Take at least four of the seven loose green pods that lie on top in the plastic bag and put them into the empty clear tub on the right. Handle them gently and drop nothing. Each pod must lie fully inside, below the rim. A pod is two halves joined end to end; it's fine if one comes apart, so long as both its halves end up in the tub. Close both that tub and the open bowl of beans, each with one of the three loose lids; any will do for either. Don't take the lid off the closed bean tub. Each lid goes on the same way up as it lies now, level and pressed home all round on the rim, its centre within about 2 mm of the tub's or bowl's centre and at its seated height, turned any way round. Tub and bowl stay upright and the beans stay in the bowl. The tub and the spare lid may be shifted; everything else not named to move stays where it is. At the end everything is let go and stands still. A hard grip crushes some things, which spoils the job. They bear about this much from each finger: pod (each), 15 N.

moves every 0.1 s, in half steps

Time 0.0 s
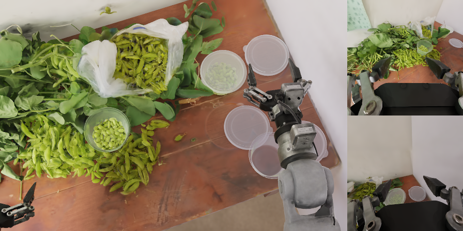C573 R560758361486524596599500515089e579755197 L423764296519559579597500476088e435723151

R511510474498502501460 L519502519
R521522447496502499460 L535506537498500501500
R530530434491504499460e549464436 L549502548e451520532
R530528434491504499470e558458438 L547502550498502501500e444518536
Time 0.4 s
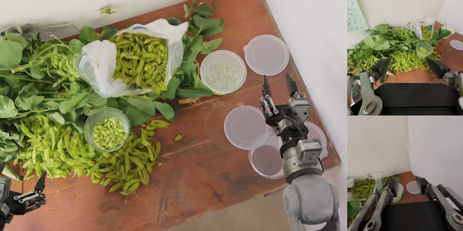C573 R564762351488528595599501512044e583751189 L429766303518560578597500477088e429726156

R525526433493500498481 L550506545
R525530433493502498491 L549502548498502501500
R529528432493504498500 L549502548
R529528432494504500500e529448438 L550502547
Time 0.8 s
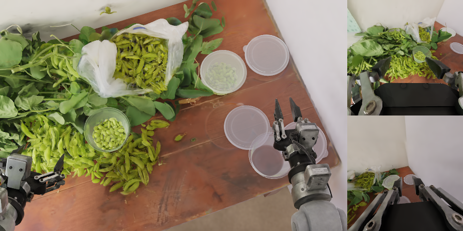C573 R569767339490531594599501511031e588743177 L438766313518561577597500477088e417729166

R530528434494502500500e534446443 L549508543496504501500e372466574
R529530432491502497500 L547512544494502502500e378470591
R529530432491504499500 L545510542
R527526433493504498500 L547510544498504501500
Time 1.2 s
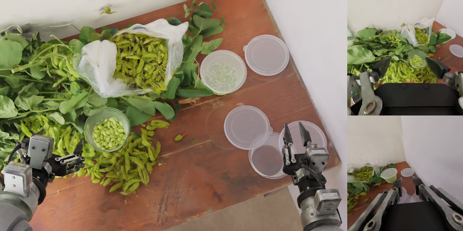C573 R574773326492536593600501509031e591732166 L447768322518563576597500477088e397726183

R529530432491502499500e516440451 L545508544e443498600
R529528432492502500500e519438454 L542508547496502501500e450498606
R530528434493504498500 L544510545
R529530432493504498500 L542506547499500503500
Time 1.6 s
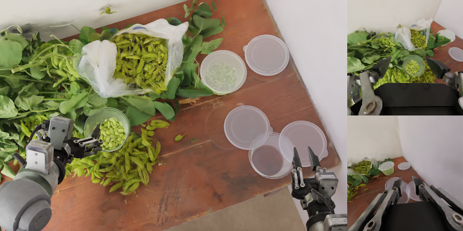C573 R580778313494540591600501507031e593721156 L456769331519565574597499476088e390728202

R529528432491502499500 L544508547496500501500e483506600
R531530432491502499500e508440466 L542506547e486502601
R531528432493504498500 L539506551
R530532430491504499500 L542508547497500503500
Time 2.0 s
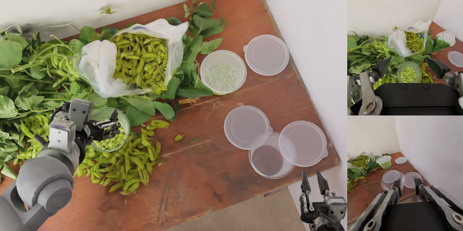C573 R585782300495544590600501505031e593710150 L465771340519566573597499476088e390731220

R528530437491504499500 L539508542e504502585
R520520458494502500500e511464488 L522502531
R514516466e517468493 L518506524
R514516466497502497500 L518506524498500501500e503494543
